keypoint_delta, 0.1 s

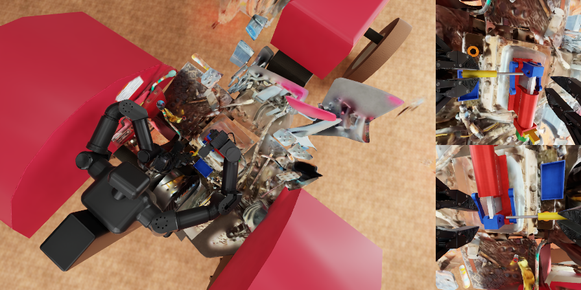R -12 1348 269, -7 95 31, -67 -27 69, 31. L -160 1399 144, 52 83 21, 69 -26 -68, 16. Camera 1586, 0 99 15, 100 0 0

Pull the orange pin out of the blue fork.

R497503505500500502504504495 L500500500489504510511496488
